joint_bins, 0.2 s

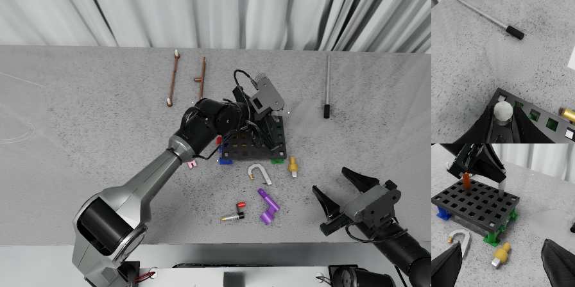R joints -13 31 -29 55 47 -71, 207 -195 162, 81 46 -38, 53 -84 10, 68. L joints -40 109 -98 -24 41 32, 382 -82 126, 40 -66 -64, -87 -50 -2, 16. Camera 61 52 740, 37 0 -93, 2 -100 0

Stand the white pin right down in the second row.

128 128 128 128 128 128 173 127 128 127 131 129 124 0
